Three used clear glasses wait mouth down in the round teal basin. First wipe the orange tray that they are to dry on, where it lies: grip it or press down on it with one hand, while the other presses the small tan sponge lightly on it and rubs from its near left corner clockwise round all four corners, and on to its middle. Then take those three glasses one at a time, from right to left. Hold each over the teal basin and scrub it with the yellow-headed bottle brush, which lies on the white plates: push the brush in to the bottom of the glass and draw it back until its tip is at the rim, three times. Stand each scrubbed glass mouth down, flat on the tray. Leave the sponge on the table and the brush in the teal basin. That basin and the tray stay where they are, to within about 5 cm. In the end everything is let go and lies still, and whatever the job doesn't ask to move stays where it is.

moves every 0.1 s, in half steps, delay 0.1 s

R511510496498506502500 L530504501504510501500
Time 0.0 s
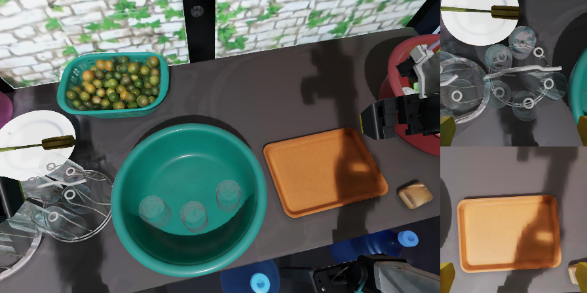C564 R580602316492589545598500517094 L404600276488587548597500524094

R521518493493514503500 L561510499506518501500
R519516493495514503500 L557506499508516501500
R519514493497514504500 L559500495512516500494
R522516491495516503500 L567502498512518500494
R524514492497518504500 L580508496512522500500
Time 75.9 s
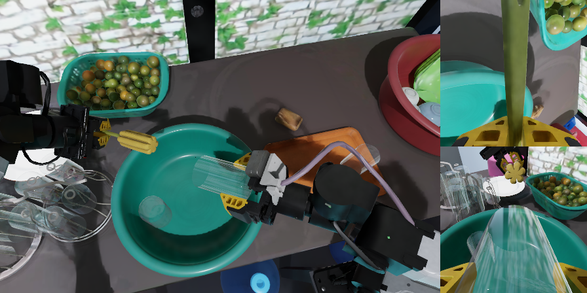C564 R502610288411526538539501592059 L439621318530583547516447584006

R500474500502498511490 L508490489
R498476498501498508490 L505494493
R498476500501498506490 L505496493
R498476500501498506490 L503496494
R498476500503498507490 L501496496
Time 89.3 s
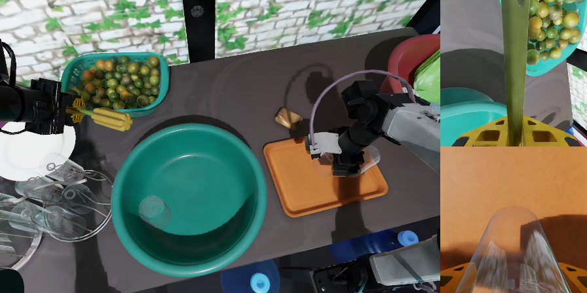C564 R576661317496600500504500600059 L425615329525583550517446582006

R501506492
R501506492
R501504492
R501504492
R501504492
R501504494
R501504494
R501504494
R501504494
R501504494
R501504496
R501504496
R501504496
R499504496
R499504496
R499504496
R500504498
R502504498500500500490
R502502498500500500526
R502502498500500500526
R501498506502500500516
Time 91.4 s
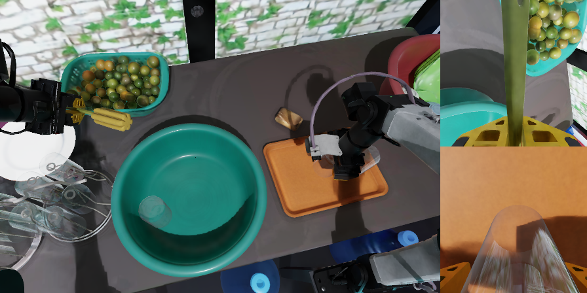C564 R577663313497600495504505600084 L425615329525583549517446582006

R496486524510500502500
R496486526512502502500
R496486526510502502500
R497472522510502502500
R497456522510502502500
R497422520508502501500
R498390516508502501500
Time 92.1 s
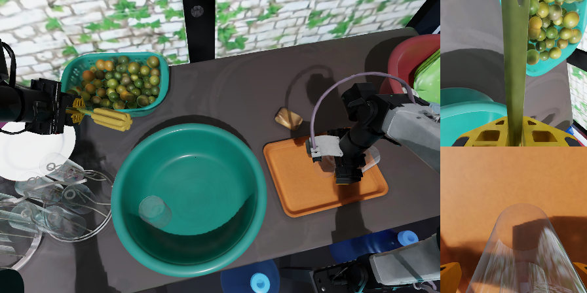C564 R577659313497600494503507600084 L425615329525583549517446582006

R483372518514500504500
R470368513515500504500
R445396503515498508500
R422426496515498510500
R413448486510498512500
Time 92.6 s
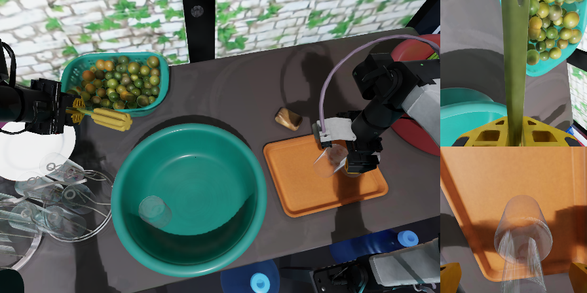C564 R571639314497600496500504600084 L425615329524583549517446582006

R410456482508500513500
R408456481510500516500
R412458480508502515500
R410458478507502517500
R408460477507502517500
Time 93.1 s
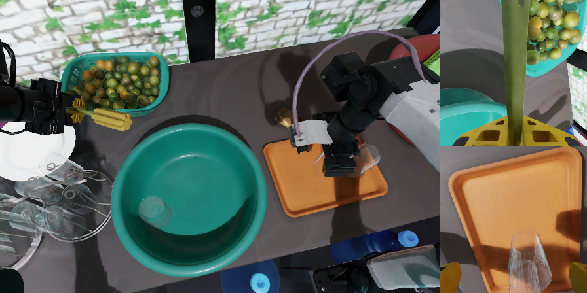C564 R557636310493600496496504600084 L425615329524583549517446582006

R411462476507502517500
R411462476507502517500
R409462475505502517500
R411462476505502519500
R408468477503502519500
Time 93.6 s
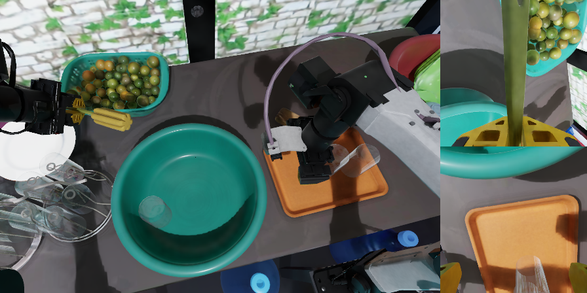C564 R540633305488599497492502600084 L425615329524583549517446582006

R406474477501502516500
R406478479501500516500
R404484477499500516500
R405486475499500516500
R407484475499500516500
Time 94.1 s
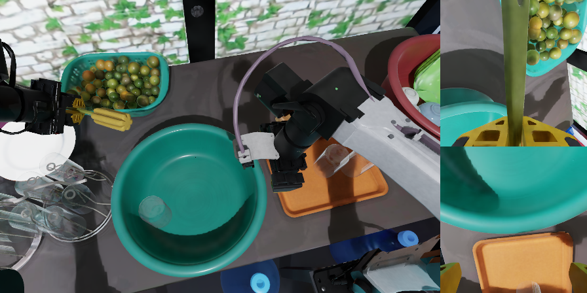C564 R524630300482598498488500599084 L425615329524583549517446582006

R407486475498500516500
R405486475498500516500
R409488475498500516500
R407490471498500516500
R405490471498500516500
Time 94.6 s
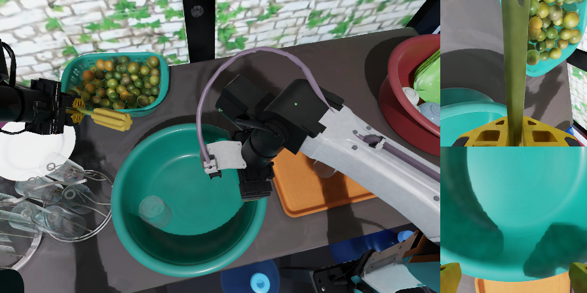C564 R507630296476597498484499599084 L425615329524583549517446582006

R407490471496500514500
R407492471496498514500
R403494471498498516500
R408492469498498516500
R408492467496498514500
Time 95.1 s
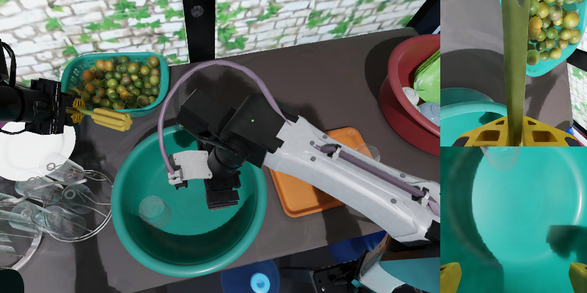C564 R491631291470595497481497598084 L425615329524583549517446582006

R406492467496498514500
R408494467496498515500
R412494468496496514500
R420492469496498514500
R425492472496498514500
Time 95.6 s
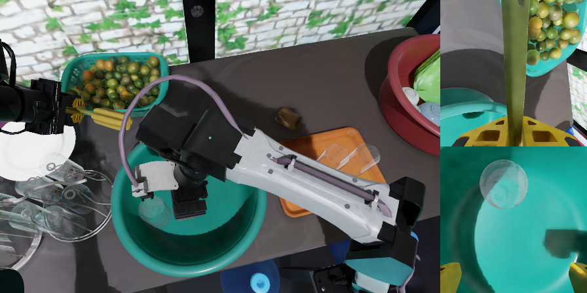C564 R474632287465594496478496597084 L425615329524583549517446582006

R436492472496498512500
R449490478496498510500
R457490479496498510500
R460490482496498510500
R463490480497498508500
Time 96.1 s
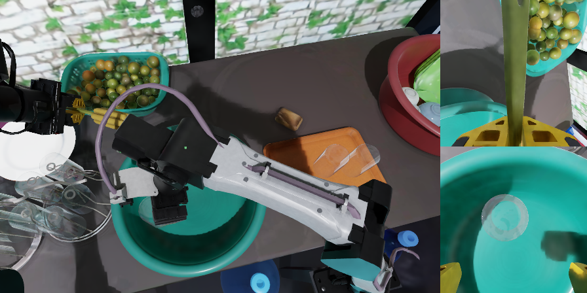C564 R465633285462592496477495597084 L425615329524583549517446582006

R465490480497498508500
R467492479495498507500
R471494479495498505500
R471494477495498505500
R475494478495498505500
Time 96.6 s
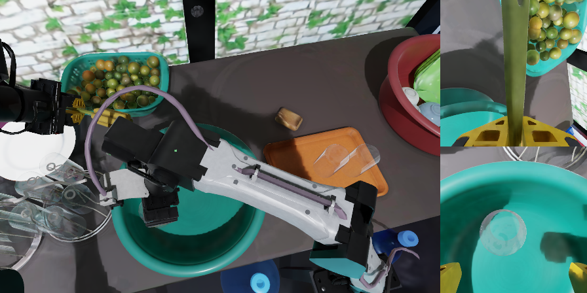C564 R461633284460592496476494597084 L425615329524583549517446582006

R481492481495500505500
R484490483495500505500
R486490484495500505500
R486490484495500505500
R486490484495498505500
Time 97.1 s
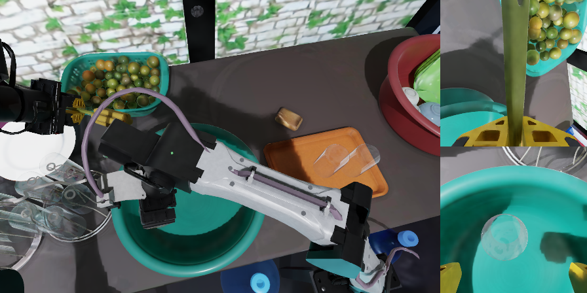C564 R460633283460592495476495597084 L425615329524583549517446582006

R486492486
R491496491
R497500495
hold
hold
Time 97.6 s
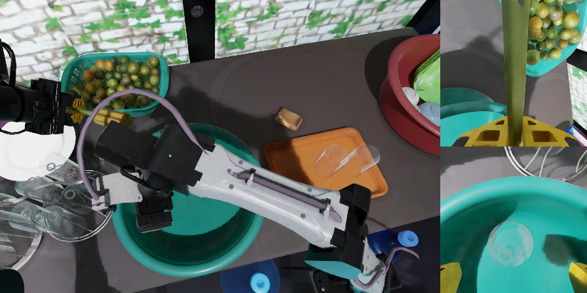C564 R458632281458591493475496597084 L425615329524583549517446582006

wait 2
R498512500501498496500
R496526497499496494500
R497556495498492486500
R497578491497488481500
R497570491499486484500
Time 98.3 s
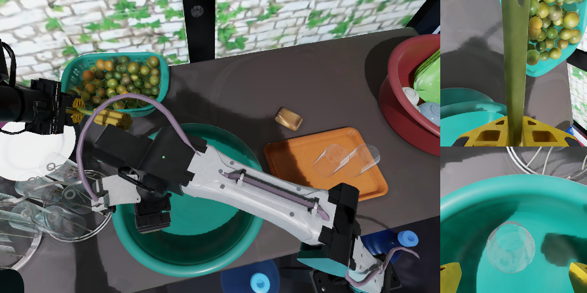C564 R457637281462592491474498597084 L425615329524583549517446582006

R499570494498486488500
R499568496499488492500
R501568496501490496500
R511580494499492492500
R518568491498494489500
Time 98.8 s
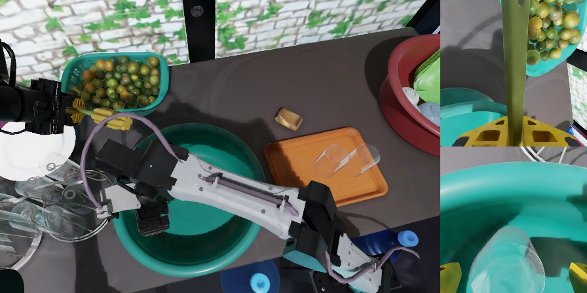C564 R455652281467594489469501595084 L425615329524583549517446582006

R515546492499496494500
R513528494501496496500
R515520492499496494500
R513508494
R511506494
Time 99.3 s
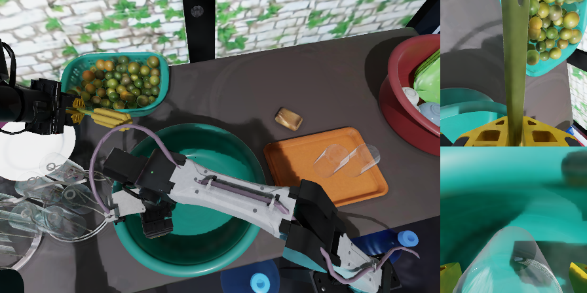C564 R455657280468594488469502595084 L425615329524583549517446582006

R511506494501496496492
R511506494501496496492
R511506496501496496484
R511504498500498498484
R506500499500498500484
R504494501500500500484
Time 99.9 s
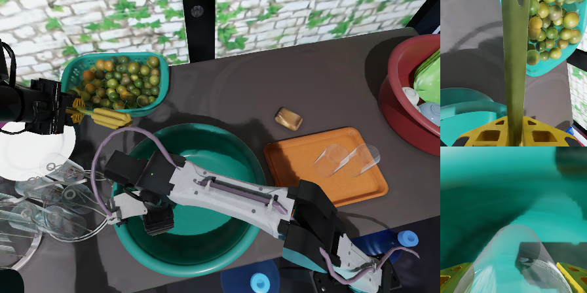C564 R457659279470595487468503595062 L425615329524583549517446582006

R502492500502500502484
R502492502502500502492
R502492502500500502492
R500478502500500500492
R500464502
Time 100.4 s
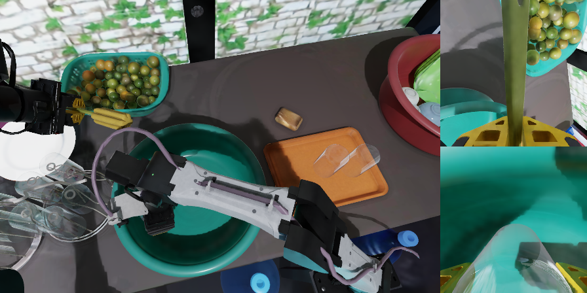C564 R457659279471595487467503594062 L425615329524583549517446582006

R499434506503504509490
R492408511505506521490
R494396513504508525490
R510380514504514537490
R524382512503520545490
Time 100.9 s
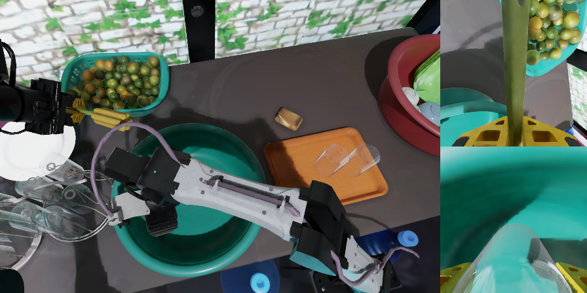C564 R459650278466593488467500594062 L425615329524583549517446582006

R529412511499518532490
R535418512497520532490 L500500498
R534424514496522540490 L503502496
R547422511495526544490 L507502495
R551410512494526548490 L509502491
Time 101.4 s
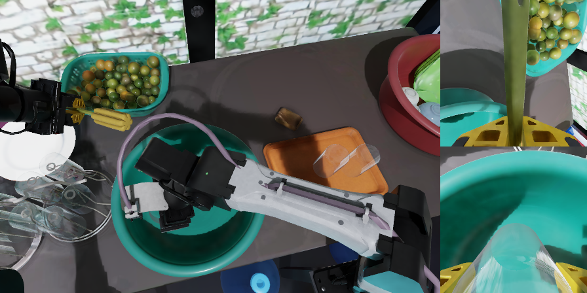C564 R466638280446584494477492597062 L425615329524583549517446582006

R549410512494526550490 L514502488
R549418510494526548490 L521500483
R549430510493524545490 L526492478
R551436510493524545490 L531482472
R551438512493524547490 L539476470508502501495
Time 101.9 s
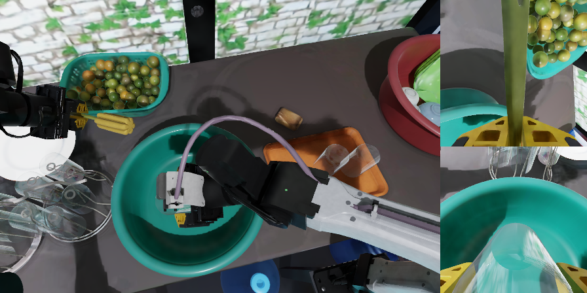C564 R478624282420560506497486599062 L426619327524585547516449584006

R551440512493524547490 L543476468508502501495
R551444512491524547490 L546480465
R553448512491524545490 L544484464
R552452514491524545490 L541486468
R552450514493524547490 L537486469
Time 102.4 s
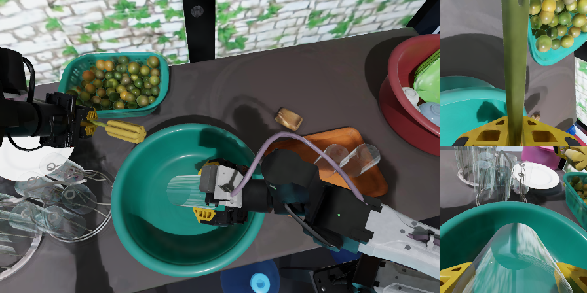C564 R488616283408535517514488598062 L432618322525584548516447583006

R550454516493524545490 L533486473
R548458518491524541490 L526486476
R537466520491522533490 L521486481
R533468523492520527490 L517486484
R529470523492518525490 L517488484
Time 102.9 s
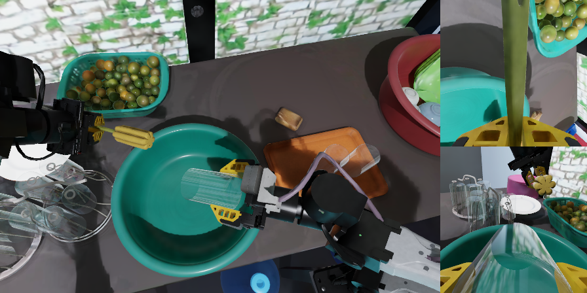C564 R497610283404510527527495596062 L436618319525584548516447584006

R527468522494518523490 L516488486
R523468522497516522490 L516486486
R521468522497516520490 L516486486
R517472521498514516490 L514486486
R519470519498514516490 L514486486
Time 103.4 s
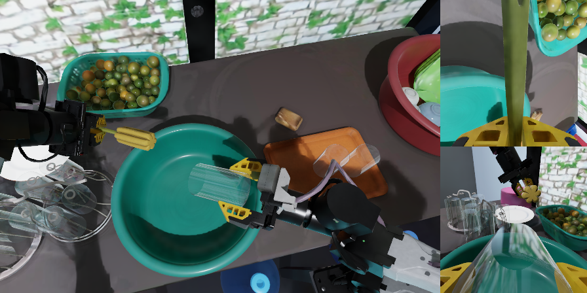C564 R501609284405501532532499595062 L437618319524584548516448584006

R519468519499514518490 L514486486
R517468519499512518490 L516486486
R513474520498510514490 L514486488
R509478520496510510490 L514484490
R507476517498508510490 L512486490
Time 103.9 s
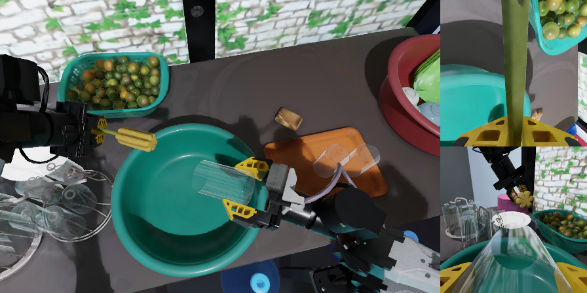C564 R503608285406497534534500594062 L437618318524584548516448584006

R508476515499508508490 L512486490
R508476515499508508490 L509486491
R506478513499508508490 L505492495
R503480509501506506490
R501482506 L500504498
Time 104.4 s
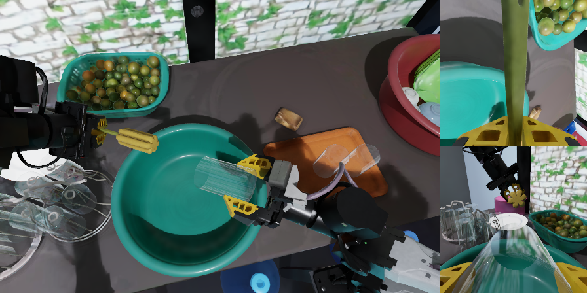C564 R503607286407495537537502593062 L439616317525583550517445582006

R499486504
R498488500
R498488500
R498490500
R498490500
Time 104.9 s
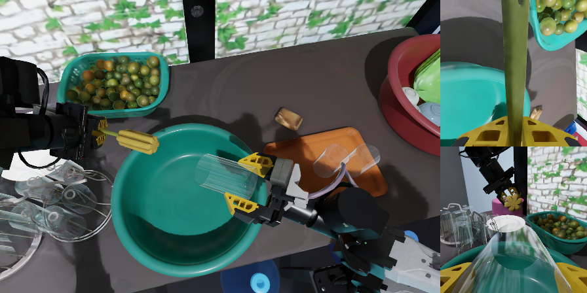C564 R504606287408494539538503592062 L439616317524583550517446582006

R498490500
R498492500
R498496500
hold
hold
hold
